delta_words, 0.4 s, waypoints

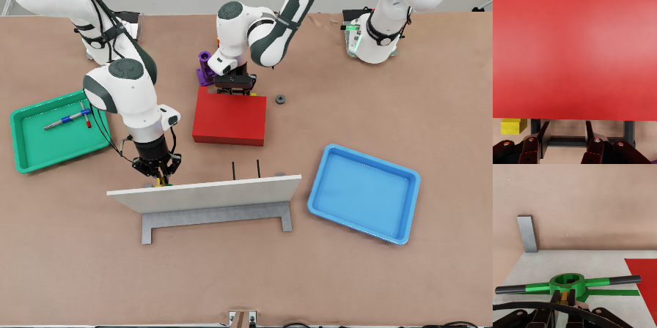R -251 857 256, 2 91 -40, 99 2 10, 15. L -47 1007 636, 1 99 -11, -100 1 7, 44. Camera 1043, -1 94 33, 100 1 0

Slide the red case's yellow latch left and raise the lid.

R right 5 down 9 near 5 tipnear 1 cw 1 tipright 1 close 15 L left 8 down 12 near 7 tipnear 1 tipleft 1 close 1
